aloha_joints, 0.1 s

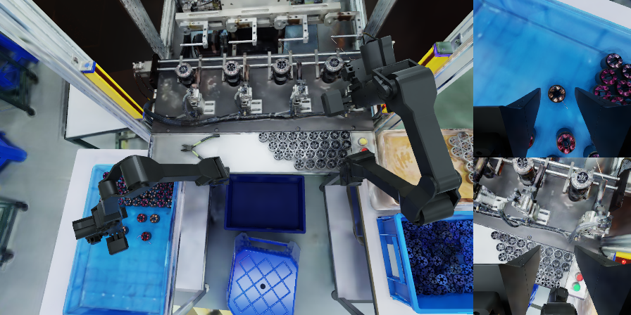R joints 17 53 67 -80 -1 1, 174 -164 357, 39 15 -91, 29 -96 -3, 43. L joints 116 120 62 -2 0 0, -198 626 91, -22 45 -87, 90 43 0, 45. Camera -187 64 1022, 28 11 -95, 3 -99 -11
[2.030, 2.096, 1.076, -0.033, 0.001, 0.008, 0.52, 0.305, 0.925, 1.172, -1.388, -0.021, 0.021, 0.50]

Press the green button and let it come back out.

[2.030, 2.096, 1.076, -0.033, 0.001, 0.008, 0.52, 0.333, 0.727, 1.082, -1.467, -0.033, 0.012, 0.51]
